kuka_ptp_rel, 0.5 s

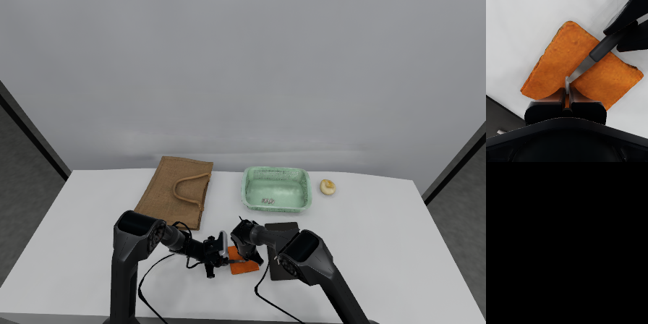R joints 42 138 -89 -5 45 92, 306 2 21, 3 -4 -100, 66 75 -1, 4. L joints -17 127 -46 85 -33 -21, 284 88 28, 7 -61 -79, 99 10 1, 13. Camera -89 -12 989, 67 4 -74, 4 -100 -2

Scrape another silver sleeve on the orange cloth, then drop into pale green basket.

R: PTP_REL {A1 0.00, A2 0.03, A3 0.00, A4 0.00, A5 -0.41, A6 0.00}
R: GRIP(0.0)
L: PTP_REL {A1 0.08, A2 -0.05, A3 -0.05, A4 0.19, A5 -0.01, A6 -0.15}
L: GRIP(0.0)
